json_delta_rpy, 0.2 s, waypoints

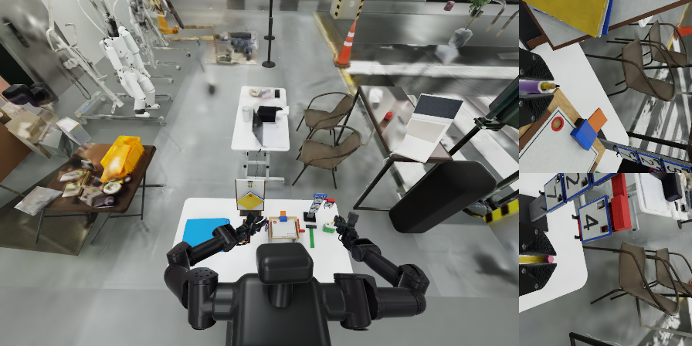R 513 -448 220, 80 -9 -59, -17 -98 -9, 8. L 505 27 189, 62 -56 -54, -67 -74 0, 17. Camera -81 67 1420, 62 -1 -79, 1 -100 2

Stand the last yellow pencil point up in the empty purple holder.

{"right": {"position": {"x": -7.4, "y": 22.7, "z": 7.9}, "rotation": {"roll": 4.8, "pitch": 0.3, "yaw": -1.1}, "grip": 0.00}, "left": {"position": {"x": -8.3, "y": -1.4, "z": 10.5}, "rotation": {"roll": -2.3, "pitch": 0.6, "yaw": 0.9}, "grip": 0.25}}
